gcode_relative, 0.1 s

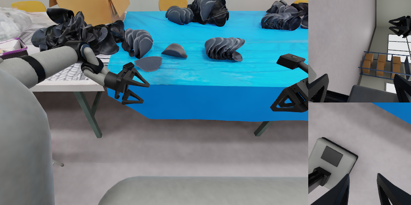R 361 -298 162, 27 26 -92, 49 -87 -10, 37. L 460 100 116, -22 -93 -29, -12 -27 96, 89. Base. Camera 64 59 483, 69 0 -72, 1 -100 0

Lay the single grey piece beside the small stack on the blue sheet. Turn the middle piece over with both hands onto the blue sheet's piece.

T1 G91 G1 X0.9 Y-1.3 Z1.2 A0.0 B-0.1 C-0.5 S37.2
T2 G91 G1 X-3.6 Y3.0 Z-6.5 A0.9 B1.9 C0.5 S89.2
